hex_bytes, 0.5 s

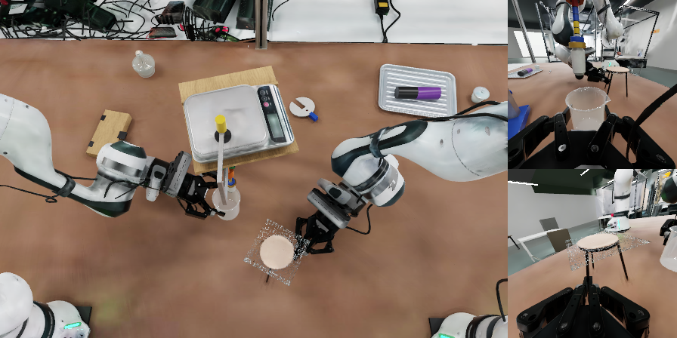R 104 964 191, -66 36 -66, -65 16 74, 6. L -83 940 331, 92 27 -28, -29 -2 -96, 68. Camera 1023, -1 91 42, 100 1 0

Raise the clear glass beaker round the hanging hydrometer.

800800800800800800FFF81B7E787680D80B7F7AFD
